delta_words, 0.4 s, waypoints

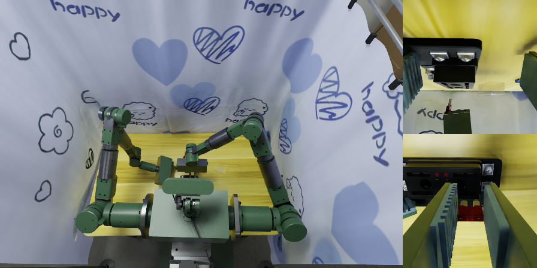R -55 1194 429, -2 99 -11, 100 1 -3, 18. L -122 1231 441, 80 60 -2, 2 1 100, 66. Camera 1252, 0 86 50, 100 1 0

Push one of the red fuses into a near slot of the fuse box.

R left 1 down 4 tipright 1 close 14 L left 1 down 2 tipaway 1 cw 1 tipleft 1 open 1
